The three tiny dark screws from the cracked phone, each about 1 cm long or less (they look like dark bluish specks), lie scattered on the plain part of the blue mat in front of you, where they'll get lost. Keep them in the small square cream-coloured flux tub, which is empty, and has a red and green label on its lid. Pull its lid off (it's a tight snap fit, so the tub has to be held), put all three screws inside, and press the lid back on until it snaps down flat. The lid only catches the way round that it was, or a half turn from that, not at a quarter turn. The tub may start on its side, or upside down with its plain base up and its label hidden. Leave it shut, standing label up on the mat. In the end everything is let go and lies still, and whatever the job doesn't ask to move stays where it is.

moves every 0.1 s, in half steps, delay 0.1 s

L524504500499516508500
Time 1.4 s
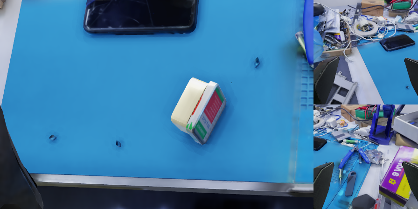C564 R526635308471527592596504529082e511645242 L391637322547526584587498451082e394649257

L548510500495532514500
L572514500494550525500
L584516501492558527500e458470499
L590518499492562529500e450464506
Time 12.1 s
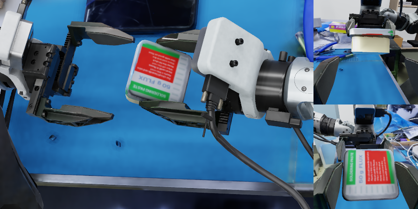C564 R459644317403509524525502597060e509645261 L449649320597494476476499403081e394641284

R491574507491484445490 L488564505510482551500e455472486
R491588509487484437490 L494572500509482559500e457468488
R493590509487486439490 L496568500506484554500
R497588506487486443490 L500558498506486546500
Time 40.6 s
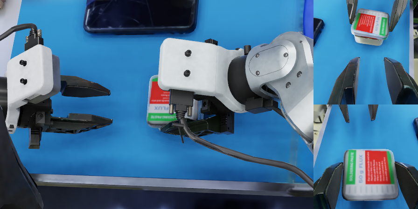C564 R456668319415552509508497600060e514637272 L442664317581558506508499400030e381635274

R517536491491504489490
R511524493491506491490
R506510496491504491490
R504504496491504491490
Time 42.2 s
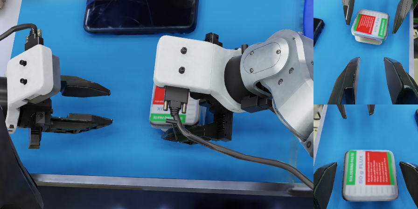C564 R457669319418557509511501599075e515636273 L442664317581558506508499400030e381635274

R510486499
R518472499
R532456495
R538448493
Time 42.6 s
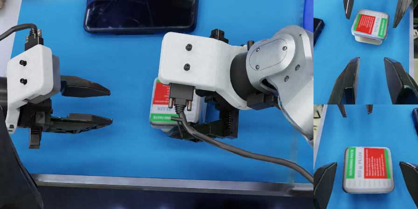C564 R461665319419558509512501599075e517634272 L442664317581558506508499400030e381635274

R536454495
R526462496
R512478499
R504488500
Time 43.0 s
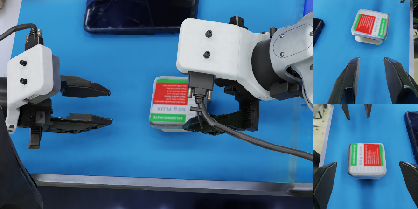C564 R466660318419558509512501599075e520631271 L442664317581558506508499400030e381635274

R500494500
R500496500
R500496500
R500496500
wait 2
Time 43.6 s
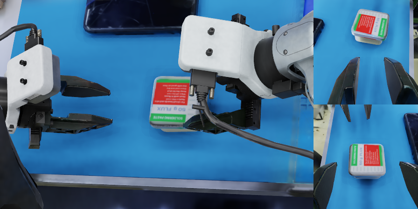C564 R465659318418557509512501599075e521631271 L442664317581558506508499400030e381635274

hold
hold
hold
hold
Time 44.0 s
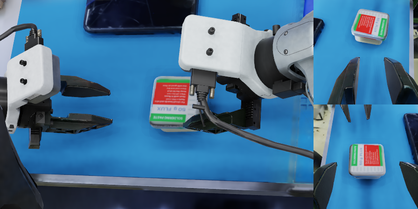C564 R465659318418557509512501599075e521631271 L442664317581558506508499400030e381635274

hold
hold
hold
hold
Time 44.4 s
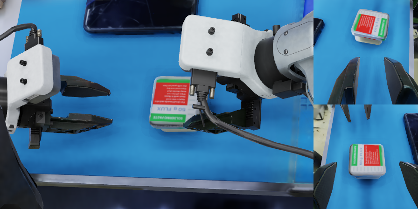C564 R465659318418557509512501599075e521631271 L442664318581558506508499400030e381635274

hold
hold
hold
hold
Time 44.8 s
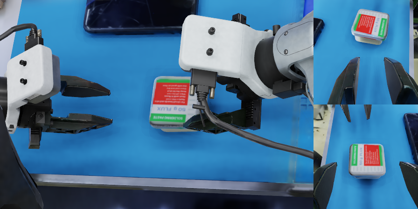C564 R465659318418557509512501599075e521631271 L442664318581558506508499400030e381635274

done
